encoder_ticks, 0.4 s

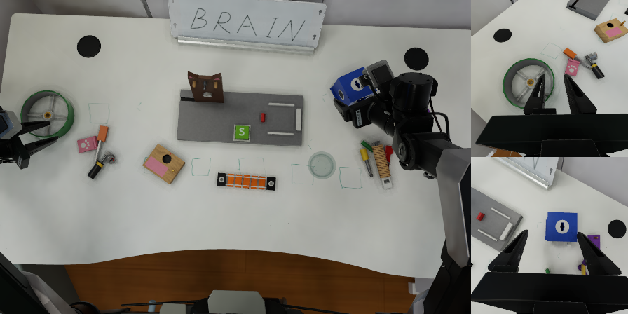R joints 6 123 -65 -17 14 -15, 490 -242 90, 62 31 -72, 44 -90 0, 96. L joints 35 136 -79 28 -59 90, 390 436 58, 46 -68 -57, -82 -57 1, 39. Camera 195 14 951, 17 1 -99, 3 -100 0
2112,3448,1308,1859,2207,1881,96,2450,3599,1152,2364,1378,3073,39

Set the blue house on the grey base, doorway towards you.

2092,3479,1278,1855,2227,1862,98,2450,3599,1152,2364,1378,3073,39
